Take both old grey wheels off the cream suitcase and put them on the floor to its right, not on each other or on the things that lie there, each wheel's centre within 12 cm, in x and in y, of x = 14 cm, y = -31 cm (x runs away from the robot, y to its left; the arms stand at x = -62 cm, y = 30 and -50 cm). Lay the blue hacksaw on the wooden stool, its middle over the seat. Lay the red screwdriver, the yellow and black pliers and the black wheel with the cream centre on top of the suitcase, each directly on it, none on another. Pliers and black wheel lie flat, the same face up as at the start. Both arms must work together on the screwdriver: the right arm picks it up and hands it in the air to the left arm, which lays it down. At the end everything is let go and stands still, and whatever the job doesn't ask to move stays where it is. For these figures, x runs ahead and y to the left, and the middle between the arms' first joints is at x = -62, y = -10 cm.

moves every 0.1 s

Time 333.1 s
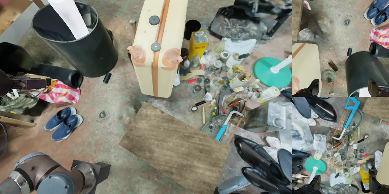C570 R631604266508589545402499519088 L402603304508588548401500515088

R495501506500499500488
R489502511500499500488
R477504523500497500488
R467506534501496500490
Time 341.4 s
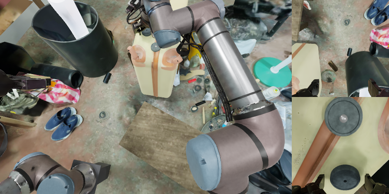C570 R491637387485590541406500465076 L402603304508588548401500515088

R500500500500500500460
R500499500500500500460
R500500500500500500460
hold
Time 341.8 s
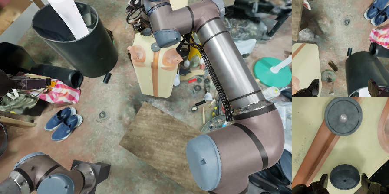C570 R491637387485590541406500465060 L402603304508588548401500515088

R500500499500500500460
R500500499500500500460
R502492498500500500460
R503484497500500500460
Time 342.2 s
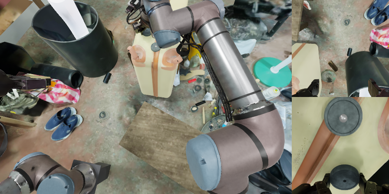C570 R491637387485590541406500465055 L402603304508588548401500515088

R514473493
R525464491
R547466487500499500490
R566474484
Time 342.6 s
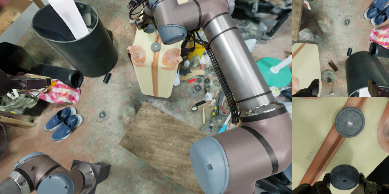C570 R496631385485590541406500465055 L402603304508588548401500515088

R585482481500498500490
R598488479500497500490
R607493477500497500490
R612495476500497500490
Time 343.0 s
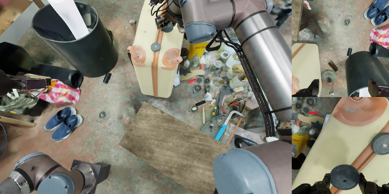C570 R515628381484590540407500463055 L402603304508588548401500515088

R612502476
R611508476500497500490
R603520477500497500490
R595531479501497500490
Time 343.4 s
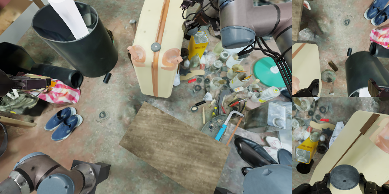C570 R545630375483590540408500461055 L402603304508588548401500515088

R580548482501497500490
R568561484501497500490
R551578488500497500490
R538591490500497500490
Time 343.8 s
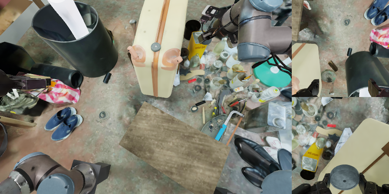C570 R562643372482590540409500458055 L402603304508588548401500515088

R524601493500497500490
R514610495500497500490
R507614496500497500490
R502616497500497500490
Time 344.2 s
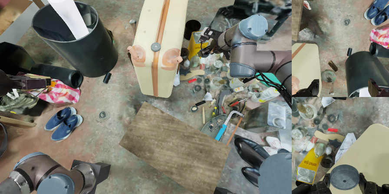C570 R566669371481590539410500456055 L402603304508588548401500515088

R500617497
R499617498500497500490
R499617498
R499617498500497500490
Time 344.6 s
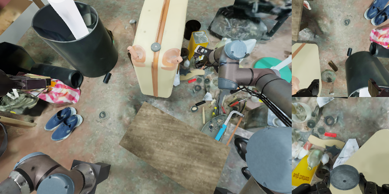C570 R565697371480590539411500454055 L402603304508588548401500515088

R499618498
R499618498500497500490
R498618498
R498618497500497500490
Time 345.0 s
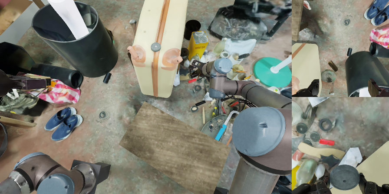C570 R565722370479590538412500452055 L402603304508588548401500515088

R498616498
R498615499500497500490
R499608499
R499602499
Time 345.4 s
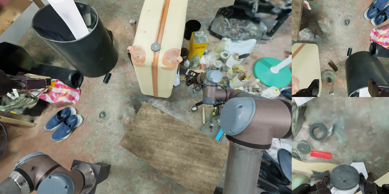C570 R564753370478590538413500450055 L402603304508588548401500515088

R500588499
R500576500
R501560500
R501547500
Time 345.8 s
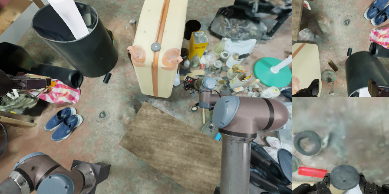C570 R564772370478590537414500450055 L402603304508588548401500515088

R501534500
R501526500
R501517501
R501510501
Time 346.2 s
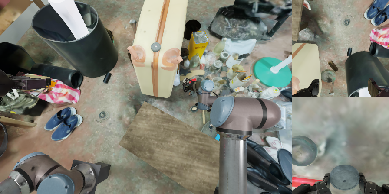C570 R564779370478590537414500450055 L402603304508588548401500515088

R501506501
R501503501
hold
hold
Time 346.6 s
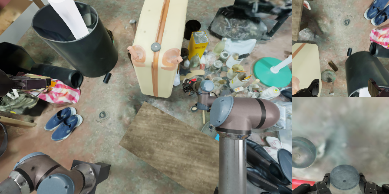C570 R564780370478590538414500450055 L402603304508588548401500515088

hold
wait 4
R500499500500500500517
R500499500500500500517
R500499500500500500517
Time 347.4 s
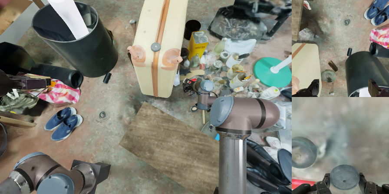C570 R564780370478590538414500450055 L402603304508588548401500515088

R500500500500500500517
R500495498500496501517
R501490496500491501500
R503479491500482502500
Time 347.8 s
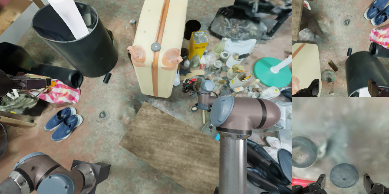C570 R564779369476590537415500447072 L402603304508588548401500515088

R506469487501474502500
R508464477501464503500
R510461468501456504500
R511467453502449505500
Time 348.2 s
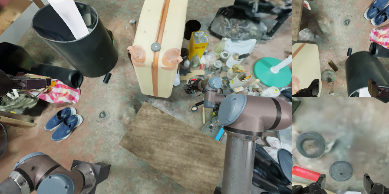C570 R566773366467589531429498429072 L402603304508588548401500515088

R512474442502445505500
R512480432502442506500
R513485426502440506500
R513488424502440506500
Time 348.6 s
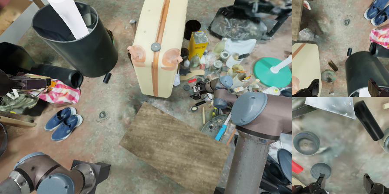C570 R570767349452587510475497403072 L402603304508588548401500515088

R513489423502441506500
R512491428501445506500
R511492433501449505500
R510493443501457504500
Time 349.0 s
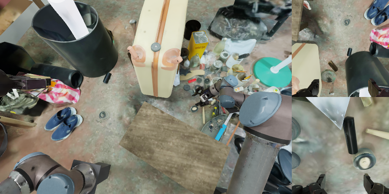C570 R573765332449585487522498402072 L402603304508588548401500515088

R509494452501463504500
R507495463501472503500
R505496473500479502500
R503497482500487501500
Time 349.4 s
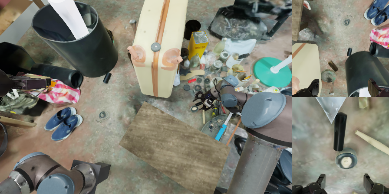C570 R575764322452584475546500411072 L402603304508588548401500515088

R502498489500492501500
R501499494500496500500
R500499497
hold
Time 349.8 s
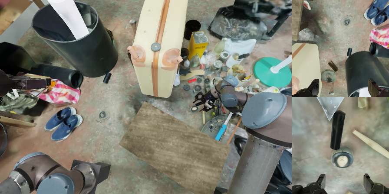C570 R575764321453584473550500414072 L402603304508588548401500515088

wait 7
R500508501500497500500
R500517502500494500500
R499530502500492500500
R497541501500491500500
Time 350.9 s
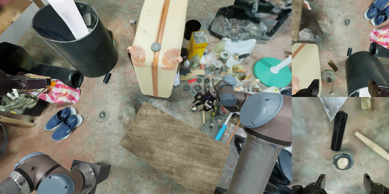C570 R575766321454584471554500416072 L402603304508588548401500515088

R496542500500493500500
R496539499500496500500
R497532498
R497526498
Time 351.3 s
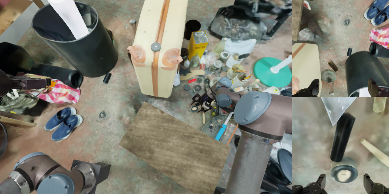C570 R574775320456584469557500418072 L402603304508588548401500515088

R498518498
R499512499
R499507500
R500504500
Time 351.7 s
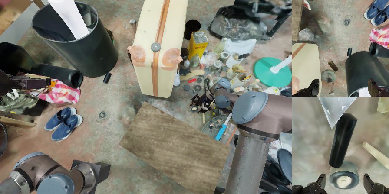C570 R574779320456584469558500418072 L402603304508588548401500515088

R500503500
R500502500
hold
hold
hold
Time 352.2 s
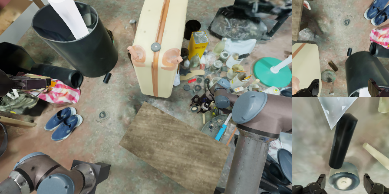C570 R574779320456584469558500418072 L402603304508588548401500515088

hold
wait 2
R501500501500500500460
R501500502500500500460
R502500503500500500460
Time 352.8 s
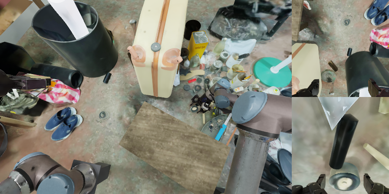C570 R574779320456584469558500418072 L402603304508588548401500515088

R502500503
R502500502499500500460
R502500501499500500460
R501492500499500500460
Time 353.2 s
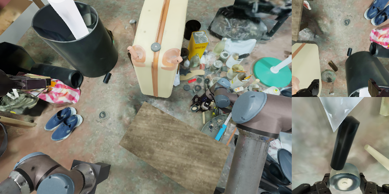C570 R574779321456584469558500418056 L402603304508588548401500515088

R500483499500500500460
R499465501500501500490
R498448503500502500490
R497431516500510500490
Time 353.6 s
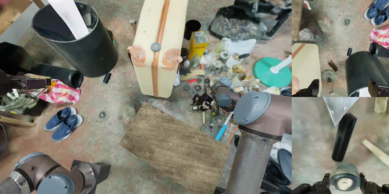C570 R574772321455584469557500418056 L402603304508588548401500515088

R497419529500517500490
R497412545500525500490
R498409557500532500490
R498407565500536500490
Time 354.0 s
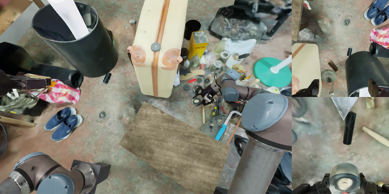C570 R573753331451584477541500409056 L402603304508588548401500515088

R498406571500538500490
R498403571500539501490
R498401570500540501490
R498398566501541501490
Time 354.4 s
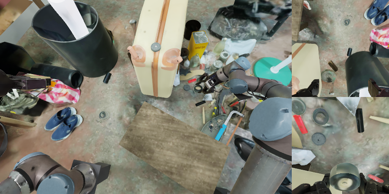C570 R572730348446584494510499400056 L402603304508588548401500515088

R498396562501541500490
R497392556501541500490
R496390551500541500490
R495387545500541500490
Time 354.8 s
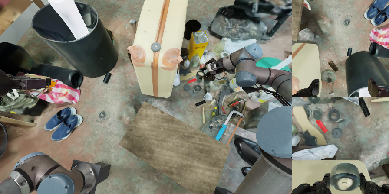C570 R571705362448584513475500403056 L402603304508588548401500515088

R495386540500541500490
R494384534501541500490
R494383529501541500490
R494382525501541500490
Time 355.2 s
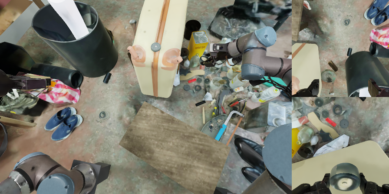C570 R570678371455584530444500417056 L402603304508588548401500515088

R494381522501541501490
R490382522501540501490
R487382523501540501490
R476391528501537500490
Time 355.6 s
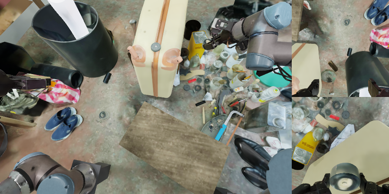C570 R568651377468584543420500441056 L402603304508588548401500515088

R467399532501534500490
R452417538501528500490
R440433543501522500490
R426458548500515500490
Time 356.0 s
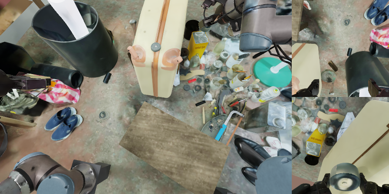C570 R558630386480584550407500462056 L402603304508588548401500515088

R415474552500510500490
R413489552500505500490
R414499550
R427512542
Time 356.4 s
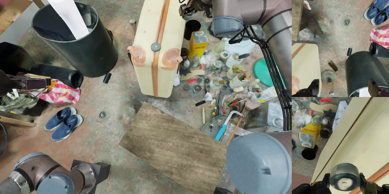C570 R537625398483584551405500468056 L402603304508588548401500515088

R440522535
R458526526
R471528519
R482524512
